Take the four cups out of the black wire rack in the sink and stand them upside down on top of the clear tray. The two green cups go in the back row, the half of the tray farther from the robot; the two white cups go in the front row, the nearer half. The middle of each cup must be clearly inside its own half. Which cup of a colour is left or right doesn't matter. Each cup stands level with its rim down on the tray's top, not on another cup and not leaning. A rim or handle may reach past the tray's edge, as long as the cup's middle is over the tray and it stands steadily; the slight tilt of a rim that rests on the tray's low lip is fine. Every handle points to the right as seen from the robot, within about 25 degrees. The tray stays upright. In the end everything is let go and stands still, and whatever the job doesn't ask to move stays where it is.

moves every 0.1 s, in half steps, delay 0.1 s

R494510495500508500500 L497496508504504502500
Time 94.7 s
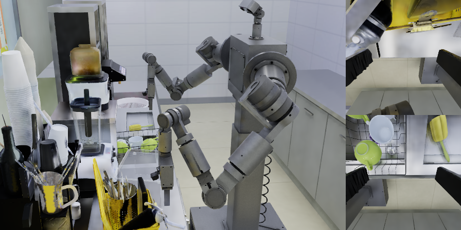C520 R464690808496600498492501600096e506677839 L493690548500600502491498600096e537678529

R489518491498514498500 L497492514506506505500
R480538480498534498476 L491484527513516513500
R469556473496552496476 L488478541520524520500e513492467
R465566466495564493460e516522463 L487472551526532525500e522494458
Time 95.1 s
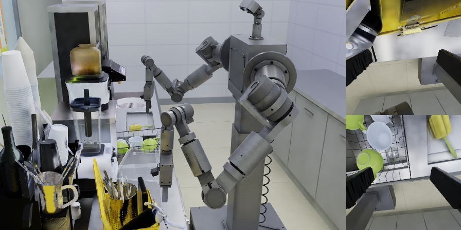C520 R458698805497600497518503598075e508680835 L491687555491599513504487599096e538678529

R462572462495572493465e515522455 L485468553529540529500
R465568464496562496473 L484466559535544534500
R469562467496552496482 L486466561539544536500
R478542476496532496493 L485466565538544538500e531534527
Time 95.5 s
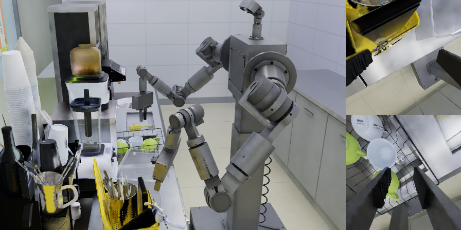C520 R449713797499600495563504577027e510684825 L487678570477585548546466582096e543682530

R488526485498514498500 L488468561536544538500e532530523
R495512493500506500500 L488468561535542534500
L486466561535540532500
L487470553529534527500
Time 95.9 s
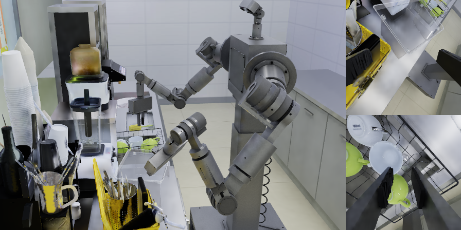C520 R448715796499600495567505574025e511685822 L484671582476564573575465556096e546686535

L489476545522528520500
L493482531515518512500
L494488519509508507500
L497494508504504504500
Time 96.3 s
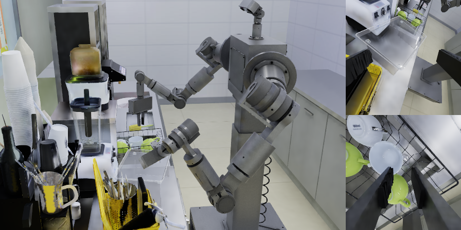C520 R448715796499600495567505574025e511685822 L483667589481553583586468540096e546688540

hold
hold
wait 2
R498518500500498500500
R496536500500496498500
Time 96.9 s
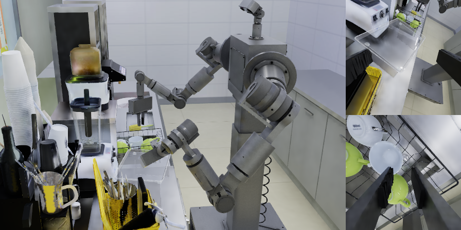C520 R448717796499600495567505574025e512686822 L483667589482552583586468539096e545688540

R498566498500492498500
R496590496498490498500
R502586496498494498500
R504574496
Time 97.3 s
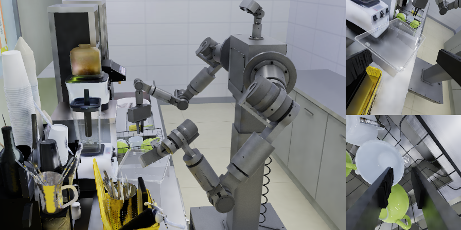C520 R447733795500600494563505578025e516688823 L483667589482552583586468539096e545688540

R504550498
R502528498
R500512500500498500475
R502502500500498500475
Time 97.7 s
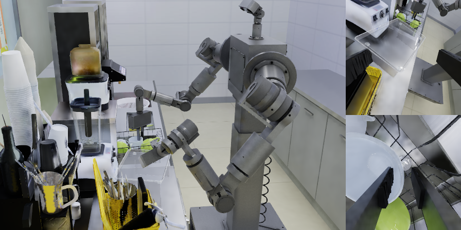C520 R447740795500600494562505578007e519690823 L483667589482552583586468539096e545688540

R500500500500498500493
R500500500500500500494
R500500500500500500494
hold
R500492500 L499498512
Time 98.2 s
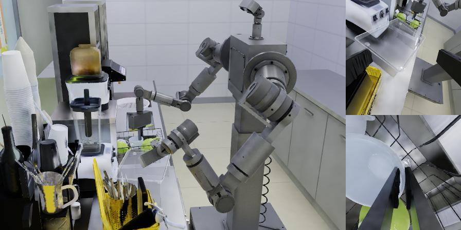C520 R447740795500600494562505578007e519690823 L483667589482552583586468539096e545688541

R500486500 L498496522502500502500
R500458498 L497492546504502504500
R500430498 L497488566505504507500
R499402488498500502494 L496484582507506509495
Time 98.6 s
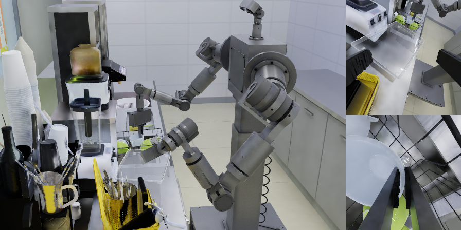C520 R448732794501600494562504578007e516688822 L482665598481550585588470537096e545689546

R504384476494498501494 L497484590507508511495
R511388447481496504494 L497484592509508511489
R520394424469494507494 L496482594511508511490
R532416401455492509494 L497482592511508513485
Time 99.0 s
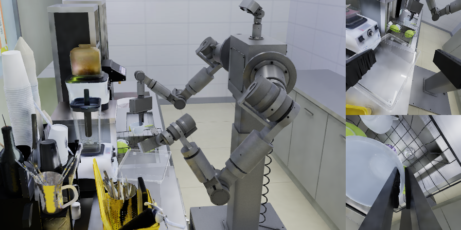C520 R452706781498597476558521579007e513687815 L480661620482541589593477530080e544690560

R540432383444490512494 L497482592511508513487
R545446374438486512494 L496484594511510513484
R548456370434486511494 L496484594511510513487
R550460368431484511494 L497482592511508513486
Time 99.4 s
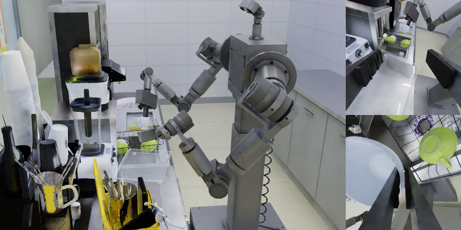C520 R460695757494579438548556567007e522690804 L479657638484533593596484523061e545691572

R550462368429484511494 L497482592511508513489
R550464368429486511494 L499482592509508513491
R548462368431484511494 L499484592509508513494
R544464368435484509494 L497484592509508511500
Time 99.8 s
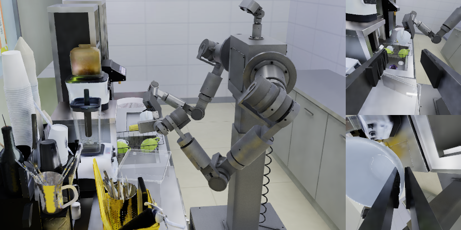C520 R471685725500529404533590528007e543694786 L478653660487523596599493515047e547689585

R538464365439486510494 L497482592509508511500
R531466377449490507494 L497482584507506509500
R524470388457490506494 L498486574505506507500e492490519
R514478423471494505494 L499490552504504504500e490494501
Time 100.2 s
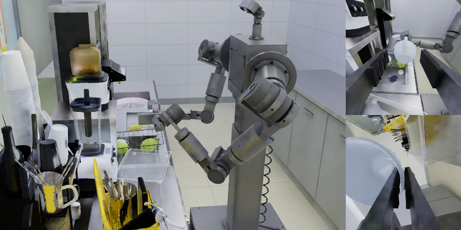C520 R477679700507494400527596496007e551692773 L478649677490518598599499511046e547688592

R507486452484496502494 L499496530502502502500
R504494478492498501494 L499498514
R501496494 L500500504
hold
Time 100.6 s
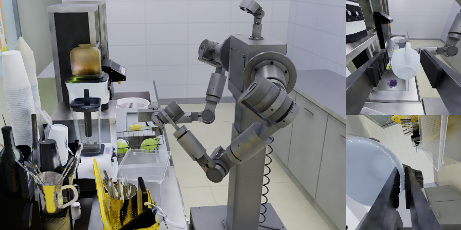C520 R478677696508489401526596491007e552690768 L477649680490517598599500510046e546687593

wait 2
L503502512500500502493
L504506524500498504493
L505512547501498506488
L505516567501498508490e513504507
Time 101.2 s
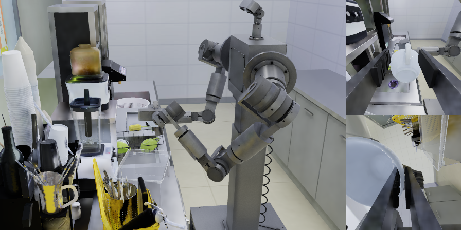C520 R478677696508489401526596491007e552690768 L478650685488516598599503511034e547687594

L501514564502500504495e500500498
L498516554
L498508536
L500502520
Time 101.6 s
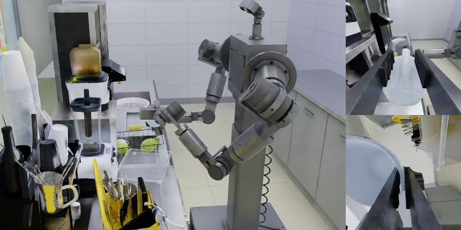C520 R478677696508489401526596491007e552690768 L478653697488515598599505511030e548687596

L499502510500500500470e490500483
L500500502500500500470e488502479
L498502498498500500490
L500500500498498500490
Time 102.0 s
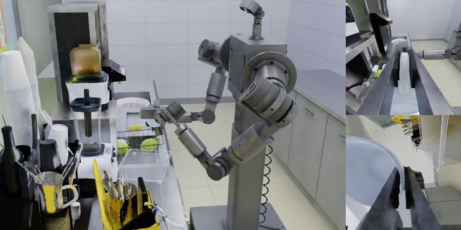C520 R478677696508489401526596491007e552690768 L478653698488515598599505511011e547686595

L500500500500498500490
hold
hold
hold
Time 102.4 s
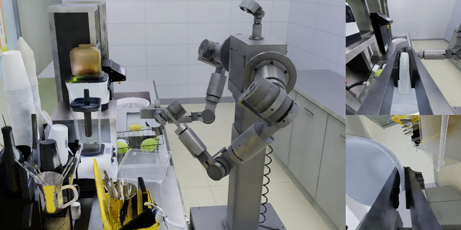C520 R478677696508489401526596491007e552690768 L478653698488515598599505512011e547686595

hold
R500500500500500500519
R500500500500500500519
R500500500500500500507
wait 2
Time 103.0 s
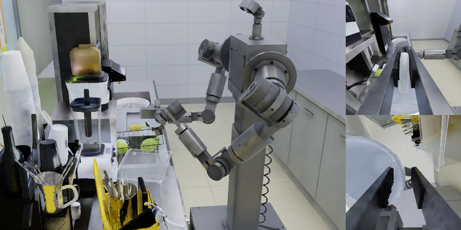C520 R478677696508489401526596491025e552690769 L477653698487515598599505512011e547687594

hold
R499502514 L501500490
R497504526 L502502480498500500490
R494508554508500501500 L504504460490500499490
R492510578514498503500 L504506444482500498490e467498450
R484510593525498513500 L501512434468500497490e445484446
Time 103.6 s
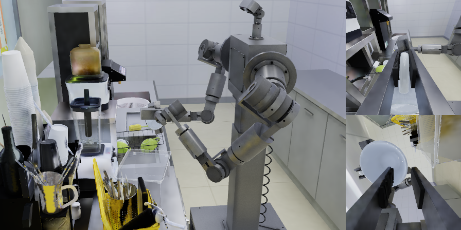C520 R477678707509494401524597496025e548692775 L478654690488523597599504512011e543685590

R478512600538498518500 L500522424456498494490
R475512604552494523500 L498522425448498495490
R473510604561494528500 L493530427442498494490
R485514605567494531500 L491534429439498492490
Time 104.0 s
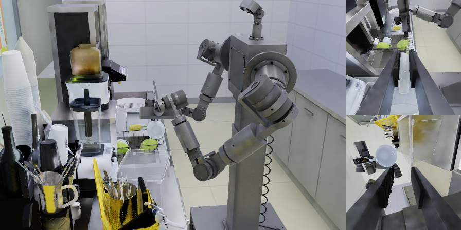C520 R473681729511532406507594533025e535694791 L479661674490559580599503511011e528677583

R497518604569492533500 L491538431435498491490
R511522604571492533500 L489540434434498493490
R526526601573492532500 L489542434434498493490
R532532600572490527500 L490544437435498491490
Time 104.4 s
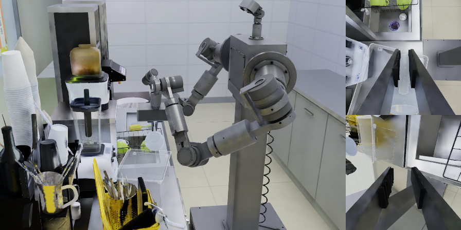C520 R477687753502582443481556581025e520690810 L477673657495594535599501511011e513661586

R534534598568488521500 L492546439437498491490
R527544589563488516500e463478571 L496550443443498492490
R516552582557490512500e473480572 L497552447448498493490
R499558566541494512500 L501552454460500494490
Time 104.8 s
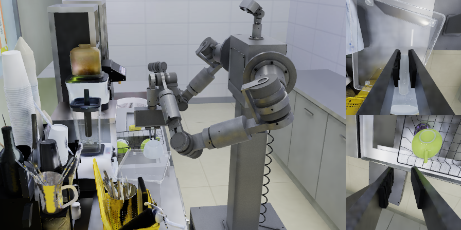C520 R482696770495598481470517594025e515687821 L476683645500600497599500512011e509653590

R485560547525496513500 L502550462472500497490
R487548527513498507500 L501536474484500498490
R487532513503500506500 L502522484492500499490
R493514505e508498523 L501510492
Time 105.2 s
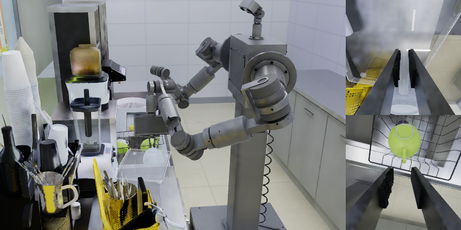C520 R479706776487599491468504595025e516687830 L477691639502599483599500512011e509653592

R500504504e499496512
hold
hold
hold
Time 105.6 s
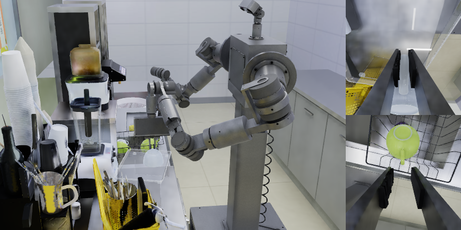C520 R479706777487599492468504595025e518687833 L477691639502599483599500512011e510654591

R498514498500500502500 L502510504
R494530495499500506500 L501520508
R488558495497500510500 L503534506
R484578494497500512500 L504542504500500498490
R490574497499500506500 L502534502
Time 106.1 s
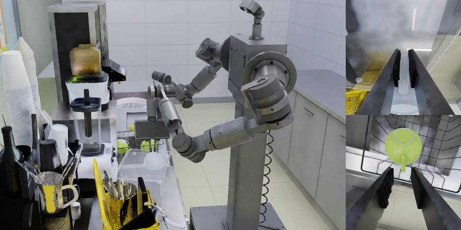C520 R475717775480597489468504595025e524689837 L477697641502599483599500512011e511655591

R492562497500500502500 L500522500
R494544497 L500510498500500500514
R498530498 L500502500500500500513
R498524498
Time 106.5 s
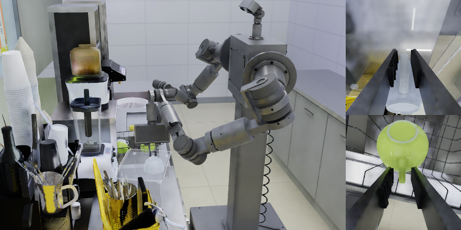C520 R474728774479597489468504595025e531691841 L477700641503599483599500512024e512657591

R498522500
R500516500
R500512500
R500506500500500500475
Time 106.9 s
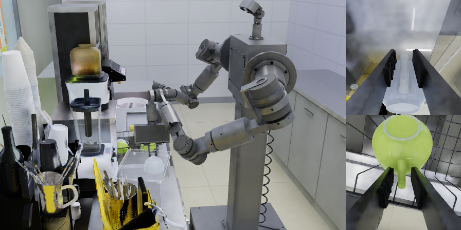C520 R473731774479597489468504595025e532691841 L477700641503599483599500512024e512657591

R500502500500500500475
R500500500500500500489
R500500500500500500489
R500500500500500500489
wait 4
R498494502 L500486500
R493490505 L500472502
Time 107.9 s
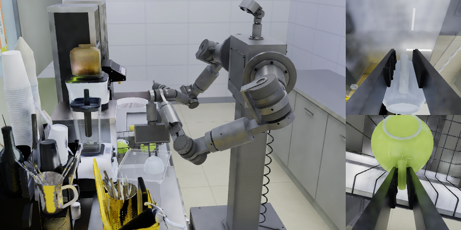C520 R474731774479597489468504595011e531691841 L477699641503598483599499512024e511656591

R487466507 L500444500506496501500
R485444511 L500420498514494499500
R483414504 L500412480528490501519
R484390496 L502410460540484502519
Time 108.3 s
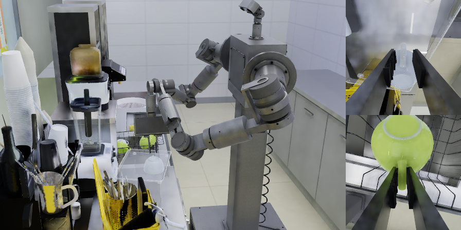C520 R471716776480597490467503595011e522688836 L477681638503600499598497518040e510657584

R485382470500498502490 L507430432554478502529
R487384450498494502490 L509448410562476502524
R488398420493488505490 L511468395566474503526
R490412398491482509490 L512480387568472503520
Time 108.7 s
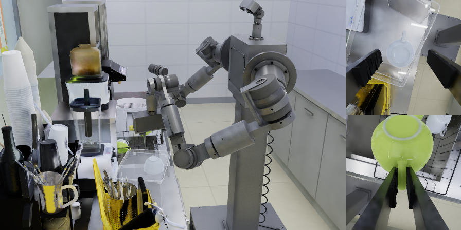C520 R469695766479597487463504593011e508683823 L479671622498592540595488530081e517667567

R494430383491476509490 L514486383566472501514
R495444375489472509490 L514490383564474501509
R495456369489470511490 L511494395552478501500
R498466367489466511490 L512496407542480500500
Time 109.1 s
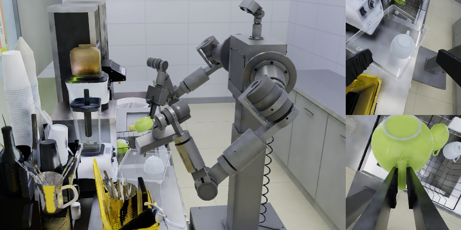C520 R468682736475593473442508581011e499677802 L482667596485561578588472539095e536684548

R500474367487464511490 L509496435528488499500
R502478367487464511490 L504500458514494499500
R504484366489464511490 L502500480506496501500
R502488365489464513490 L500500496
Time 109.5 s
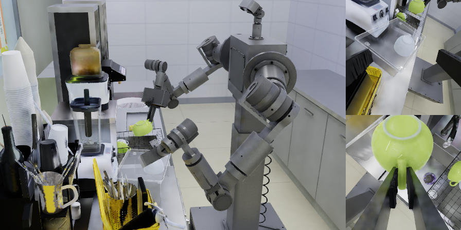C520 R468678707477588458421508561011e498673789 L483667589481552583586468540095e544688543

R502492365487464511490
R504496366487464511490 Le505500486
R502498365489466511490 Le505500486
R498498365489466509490
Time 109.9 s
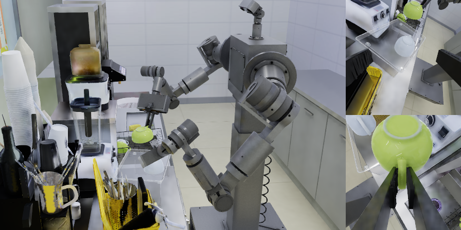C520 R468677681482582446409506540011e498670778 L483667589481552583586468540095e545688542

R494498367489468509490
R489500368491472509490e516468421
R477504369493476507490e519458413
R471504370493480505490
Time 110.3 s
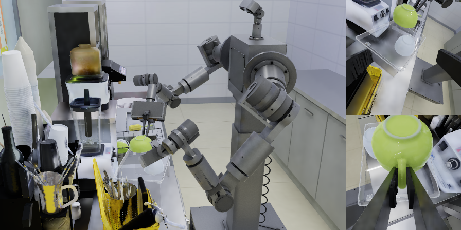C520 R464678652489577437402502519011e499662763 L483667589481552583586468540095e545688542

R463504390496488504490
R462502404498492502490
R473502433
R484502460e510462461
